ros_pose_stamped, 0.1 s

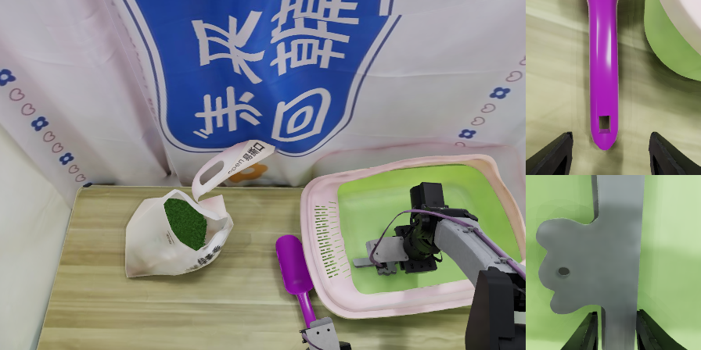R 346 -311 21, 2 0 -100, 99 17 2, 24. L 136 -119 59, 55 6 -83, 30 -95 13, 50. Camera 71 -5 943, 45 3 -89, 6 -100 0
right_pose: {position: {x: 0.3456, y: -0.3105, z: 0.0209}, orientation: {x: 0.646, y: 0.764, z: 0.008, w: 0.009}}
right_gripper: {position: 0.0238}
left_pose: {position: {x: 0.1360, y: -0.1186, z: 0.0593}, orientation: {x: 0.943, y: 0.163, z: 0.289, w: 0.020}}
left_gripper: {position: 0.0500}

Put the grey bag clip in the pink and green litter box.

right_pose: {position: {x: 0.3374, y: -0.3082, z: 0.0141}, orientation: {x: 0.639, y: 0.769, z: 0.001, w: -0.002}}
right_gripper: {position: 0.0399}
left_pose: {position: {x: 0.1387, y: -0.1064, z: 0.0609}, orientation: {x: 0.937, y: 0.158, z: 0.312, w: -0.009}}
left_gripper: {position: 0.0497}
